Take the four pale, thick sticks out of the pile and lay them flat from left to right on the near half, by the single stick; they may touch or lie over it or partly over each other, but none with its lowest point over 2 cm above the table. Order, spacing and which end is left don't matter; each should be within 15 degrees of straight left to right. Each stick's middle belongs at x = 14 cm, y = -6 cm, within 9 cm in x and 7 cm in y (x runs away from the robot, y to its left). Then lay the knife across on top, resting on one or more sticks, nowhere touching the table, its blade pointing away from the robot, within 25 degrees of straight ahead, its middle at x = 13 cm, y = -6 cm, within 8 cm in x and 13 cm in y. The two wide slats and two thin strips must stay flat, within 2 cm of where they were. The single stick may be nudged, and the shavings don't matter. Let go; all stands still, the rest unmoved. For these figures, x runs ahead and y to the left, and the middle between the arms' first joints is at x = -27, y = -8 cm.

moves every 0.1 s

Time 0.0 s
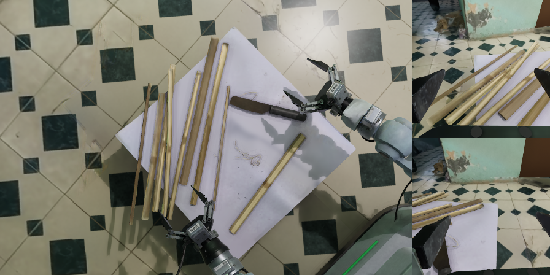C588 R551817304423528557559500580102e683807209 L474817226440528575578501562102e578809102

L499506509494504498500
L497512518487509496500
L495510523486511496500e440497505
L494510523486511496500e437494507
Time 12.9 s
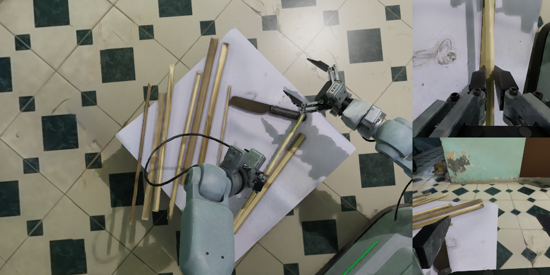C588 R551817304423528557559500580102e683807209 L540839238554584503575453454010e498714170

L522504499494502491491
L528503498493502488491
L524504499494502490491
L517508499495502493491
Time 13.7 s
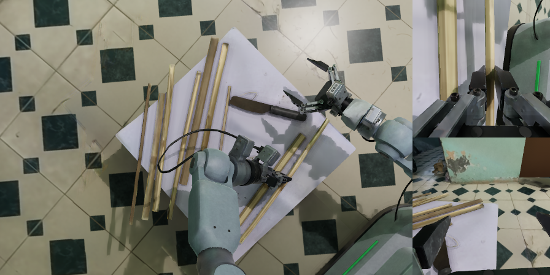C588 R551817304423528557559500580102e683807209 L556843235572568489559431459010e502727180

L505507501
L502508501
L501508500
L501509501500500499491
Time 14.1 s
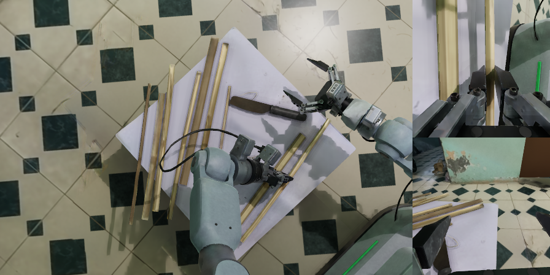C588 R551817304423528557559500580102e683807209 L557846236573567489559430459010e503730181

L501509500e501513500
L501508500
L501504502500500500514
L500502502500500500509
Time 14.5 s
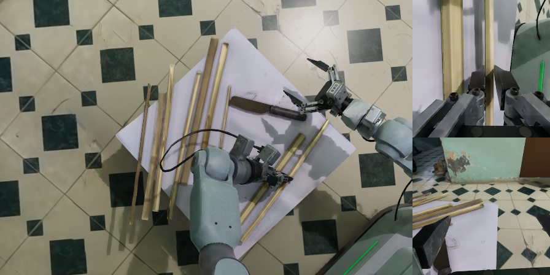C588 R551817304423528557559500580102e683807209 L557848235573567489558429460014e503733181

L500501501500500500506
hold
hold
hold
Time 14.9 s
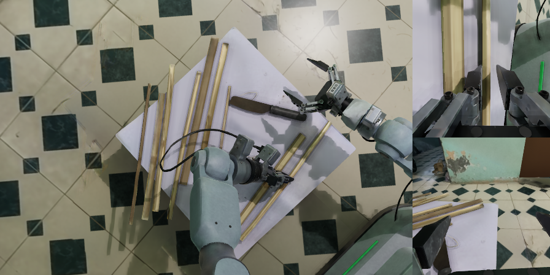C588 R551817304423528557559500580102e683807209 L557848235573567489558429460018e503733181

hold
hold
hold
hold
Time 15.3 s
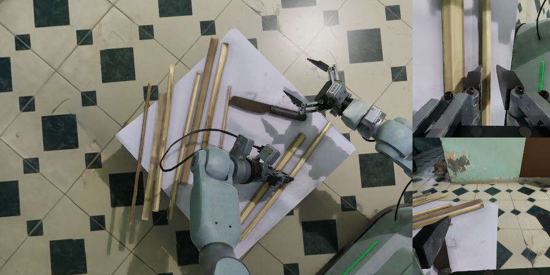C588 R551817304423528557559500580102e683807209 L557848236573567489558429460018e503733181

L499499502
L497498503501500501500
L486488510502498505500
L476478517503495508500
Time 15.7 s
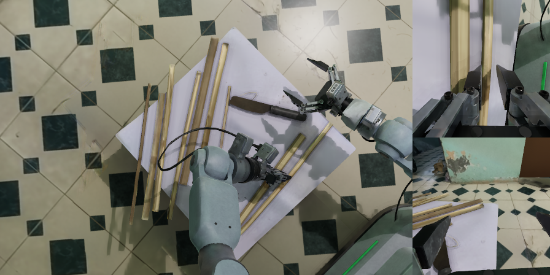C588 R551817304423528557559500580102e683807209 L555848237571569489561432460018e503731181

L470476520505494508500
L470481516505495508500
L472485513504496508500
L471489512504495508500
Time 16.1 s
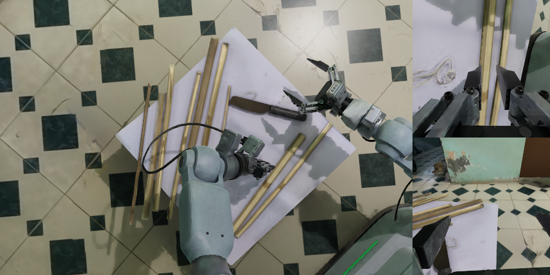C588 R551817304423528557559500580102e683807209 L541839245561579501573444461018e500721176

L467494510504495509500
L466497508504495509500
L466498508504495509500
L465499507504494509500
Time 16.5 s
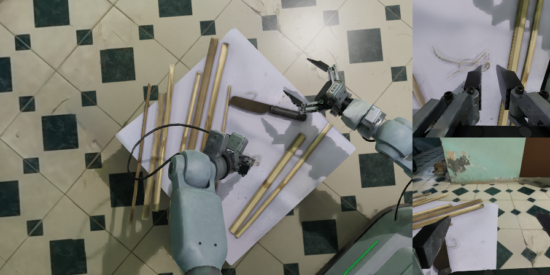C588 R551817304423528557559500580102e683807209 L526839249549587510583457464018e498716172

L466499507504494509500
L466499506503494508500
L466499507503495508500e500489497
L464500507504495509500e501488498
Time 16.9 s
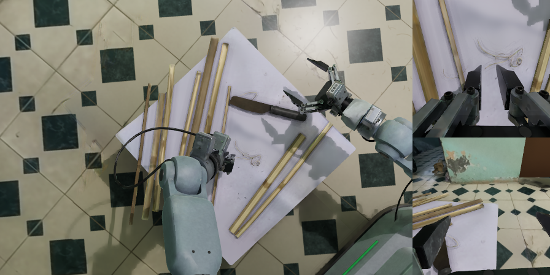C588 R551817304423528557559500580102e683807209 L512839253537591518590470469018e497714169

L463500508504495510500
L464500507504494509500
L465499507504494509500
L465500507504495509500
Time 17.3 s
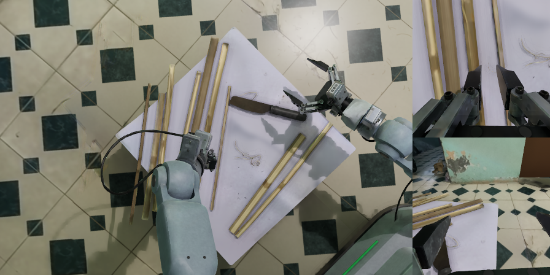C588 R551817304423528557559500580102e683807209 L497839256522594526596485475018e497711167

L470501507504495508500
L473501505503496507500
L479501503503497505500e502496502
L488501502502498503500e503495505
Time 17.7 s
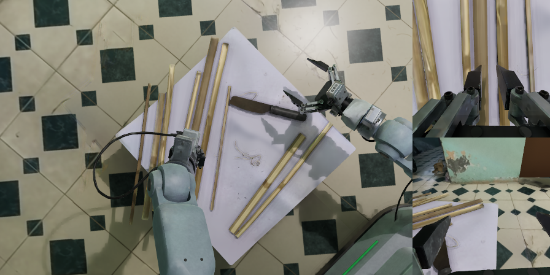C588 R551817304423528557559500580102e683807209 L487839258512594531598494480018e497711167

L490505499
L492507501501499502500
L491509501501498503500
L494507500
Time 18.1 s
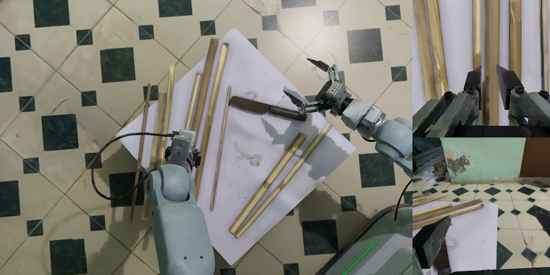C588 R551817304423528557559500580102e683807209 L484842259508594532598498481018e497712168

L495506500
L494505501501499501500
L494506501
L495506500500499502500e502501504
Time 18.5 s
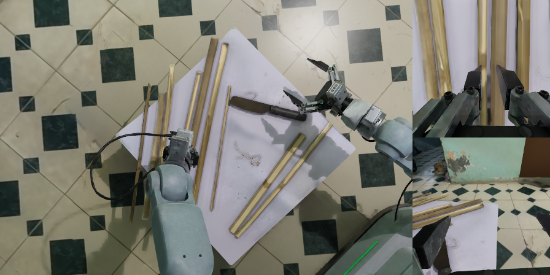C588 R551817304423528557559500580102e683807209 L482844259507594533598499483018e497713168

L496504500e502499504
hold
hold
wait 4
L497508501
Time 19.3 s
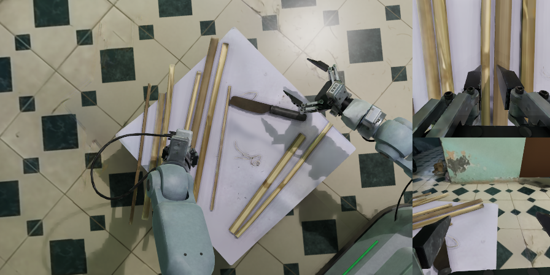C588 R551817304423528557559500580102e683807209 L481845260505594533599500483018e497714169

L494517501
L495519499
L497516498
L500508500501500499482
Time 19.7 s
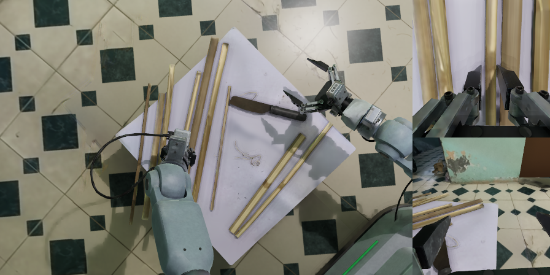C588 R551817304423528557559500580102e683807209 L480850260506594533599500483015e498718171

L502503499501500499482
L501503498500500500489
L501503498499500500489
L501499498499500500489
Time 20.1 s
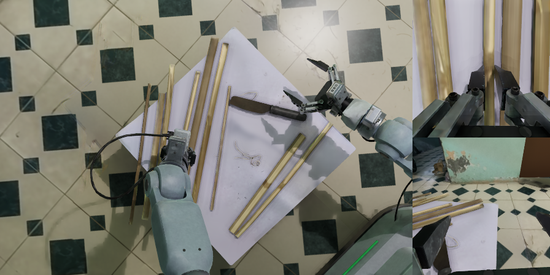C588 R551817304423528557559500580102e683807209 L480850260506594534599500483012e497718171

L501495498
L501477498
L499460499
L498470501e497483488
